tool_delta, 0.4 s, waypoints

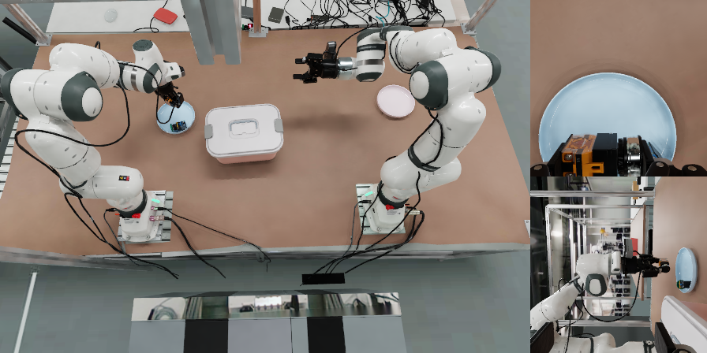R 118 958 801, -100 0 -2, 0 100 -1, 89. L -426 1155 773, 0 100 0, 92 0 -40, 65. Camera 1259, 0 94 33, 100 0 0

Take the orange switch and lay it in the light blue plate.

R500500500500500500501 L505499503500500500460
